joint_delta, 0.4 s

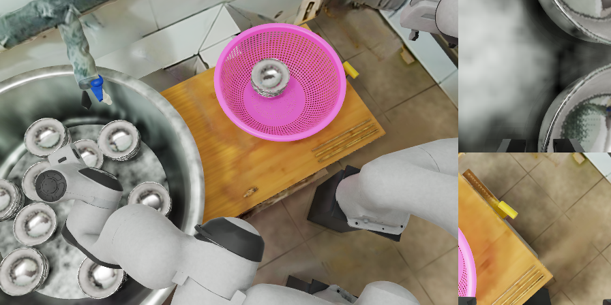R joints -53 -45 -27 -154 -21 111 63, 39 -511 343, -1 -1 -100, -99 -13 1, 78. L joints 0 60 -10 -73 -7 148 -4, 781 66 47, 23 -22 -95, 73 -60 32, 17. Camera 313 110 995, 11 -27 -96, -93 -37 0

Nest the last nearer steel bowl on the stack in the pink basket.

L493502506501501509495483
